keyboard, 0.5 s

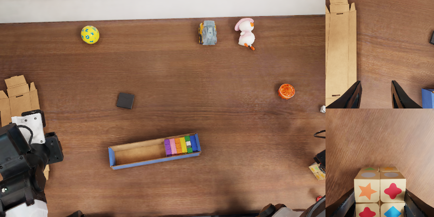R 498 849 144, 21 97 12, 50 0 -87, 50. L -301 708 195, -14 77 63, 97 0 23, 36. Camera 896, 0 93 37, 100 0 0

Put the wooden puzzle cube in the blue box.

R> a7 r30 w10 q1 x5
